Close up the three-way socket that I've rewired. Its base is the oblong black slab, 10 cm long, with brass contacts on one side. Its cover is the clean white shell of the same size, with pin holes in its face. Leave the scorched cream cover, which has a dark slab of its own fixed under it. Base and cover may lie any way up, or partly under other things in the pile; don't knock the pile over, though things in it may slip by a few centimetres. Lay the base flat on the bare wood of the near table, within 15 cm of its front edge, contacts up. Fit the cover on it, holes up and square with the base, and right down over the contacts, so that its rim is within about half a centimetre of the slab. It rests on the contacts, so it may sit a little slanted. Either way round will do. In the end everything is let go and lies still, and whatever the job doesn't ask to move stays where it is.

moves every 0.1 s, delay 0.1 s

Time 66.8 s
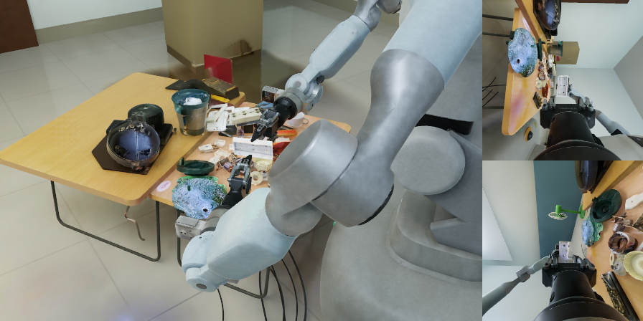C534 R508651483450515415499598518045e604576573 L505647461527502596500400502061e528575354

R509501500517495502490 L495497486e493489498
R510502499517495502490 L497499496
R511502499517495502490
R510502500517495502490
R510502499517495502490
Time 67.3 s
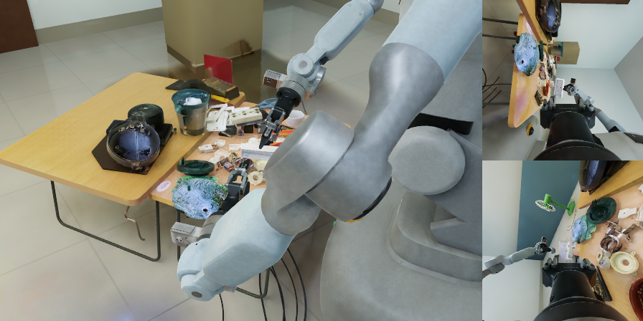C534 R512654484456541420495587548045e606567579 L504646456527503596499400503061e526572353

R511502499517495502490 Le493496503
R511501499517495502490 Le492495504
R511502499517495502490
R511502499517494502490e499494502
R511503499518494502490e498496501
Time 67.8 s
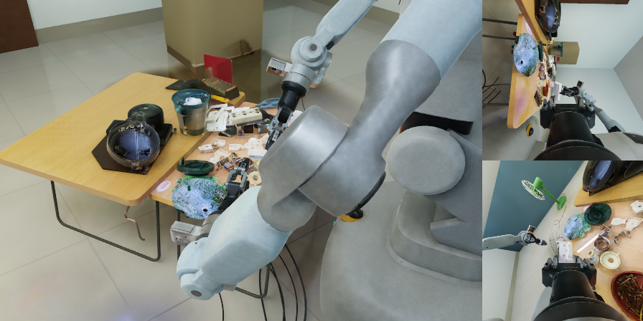C534 R517656486461564434487567573045e606561582 L503646457527503596500400503061e525571353

R509502499517495502490
R510501497517495502490
R511502497517495502490 Le493496503
R512503497517494502490 Le493495504
R512504498517494501490
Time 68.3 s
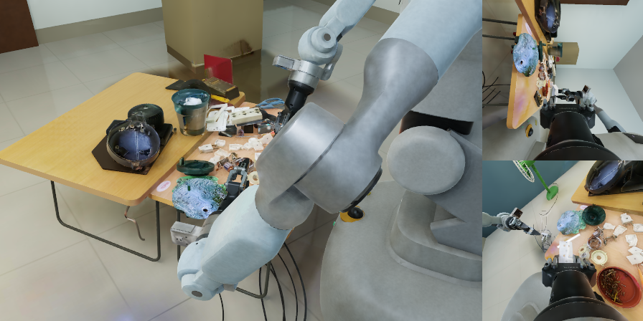C534 R522659487463582456480539590045e602559581 L503646457527503596500400503061e524570354

R511503498517494501490
R511503498517494502490
R511504498517495502490
R512511498514495501490e472500487
R512515498510496500490e475500488
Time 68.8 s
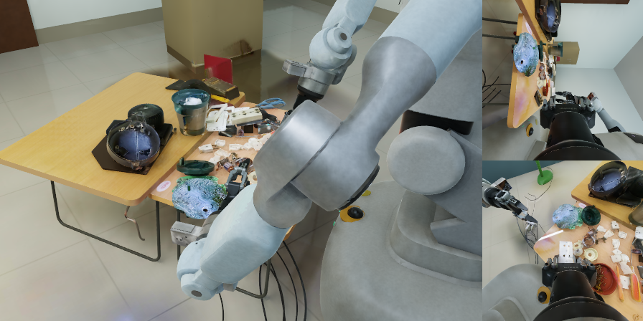C534 R526661487463591480471509595045e592561577 L503646457527503596500400503061e523569354

R509515504509498500490
R505510503506499500490 Le494496504
R504510501 Le493496504
R504511501
R504510501e494498498
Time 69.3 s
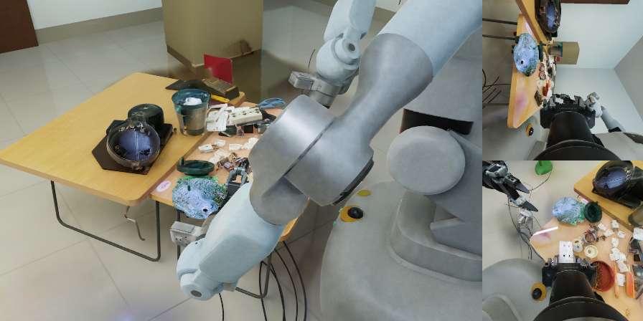C534 R530666488464592489468499595045e585562573 L503646457527503596500400503061e521568355

R503508500e493496498
R501507502
R500507503
R501507502
R502506501
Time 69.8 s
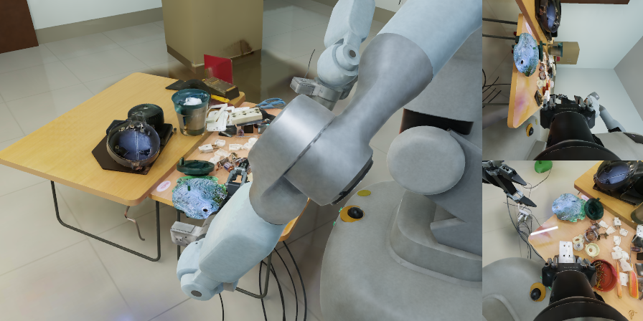C534 R530670488464592489468499595045e584562573 L503646457527503596500400503061e521568355

R502504500
R501502500
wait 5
R500506499501499501490
R500511499
R502511500501499500490
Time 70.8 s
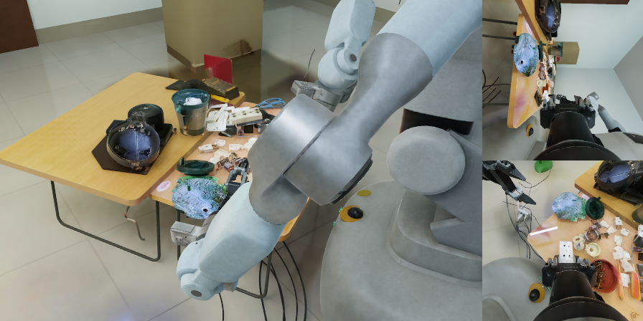C534 R531672488463592489467498594045e584563572 L503646457527503596500400503061e521568355

R501509502
R500507501
R500507500
R500504500
R500504500
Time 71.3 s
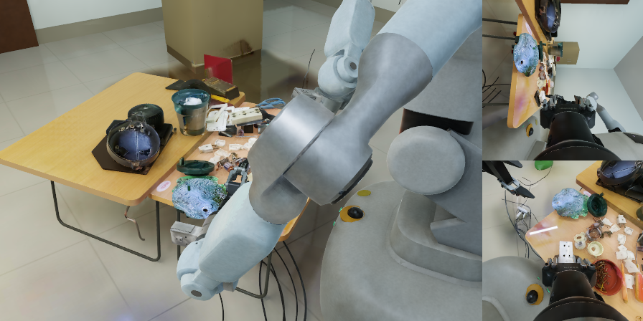C534 R531676488463592489467498594045e583565571 L503646457527503596500400503061e521568355

R500505501
R500507501
R501506501
R500503500
hold
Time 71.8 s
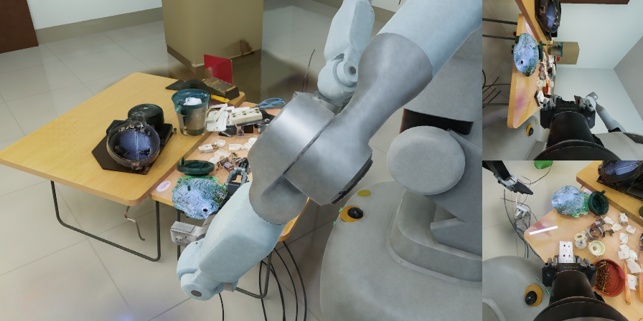C534 R531678488463592489467498594045e583566570 L503646457527503596500400503061e521568355

hold
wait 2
R500500500500500500517
R500500500500500500517
R500500500500500500514
R500500500500500500505
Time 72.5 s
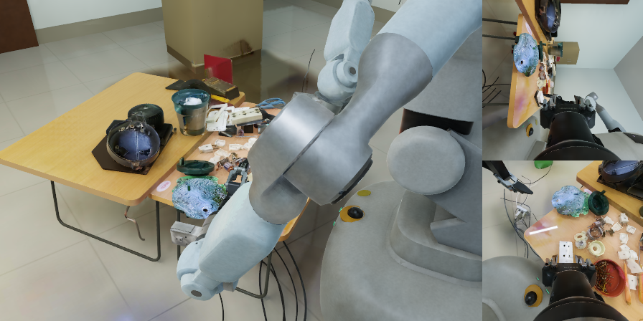C534 R531679488463592489467497594059e583566570 L503646457527503596500400503061e521568355

hold
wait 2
R502490501
R504479501
R504468502
R504464501
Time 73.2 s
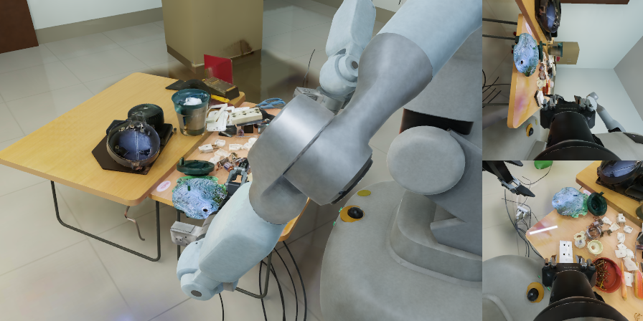C534 R533674488464593490467498594062e584564572 L503646457527503596500400503061e521568355

R504469500
R503475499
R501487500
R499494501
R500498501
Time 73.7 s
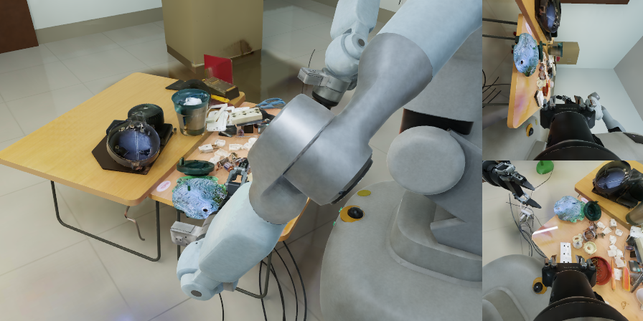C534 R534663489463592489467498594062e586559575 L503646457527503596500400503061e521568355

R500498501
hold
hold
hold
hold
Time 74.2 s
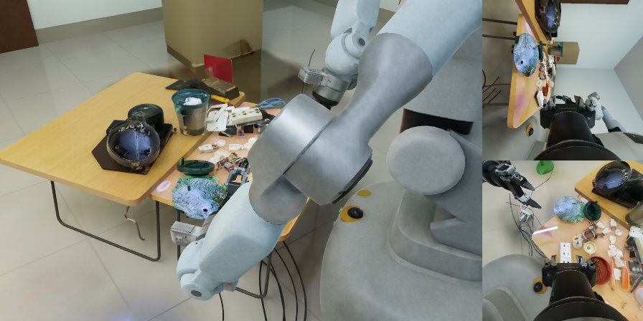C534 R534663489463592489467498594062e586558575 L503646457527503596500400503061e521568355

hold
hold
hold
hold
hold
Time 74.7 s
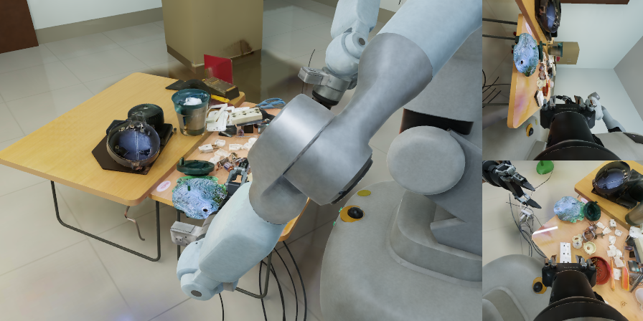C534 R534663489463592489467498594062e586558575 L503646457527503596500400503061e521568355

hold
hold
hold
hold
hold
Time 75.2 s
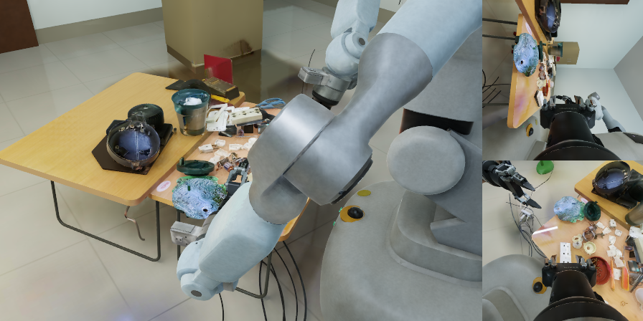C534 R534663489463592489467498594062e586558575 L503646457527503596500400503061e521568355

done
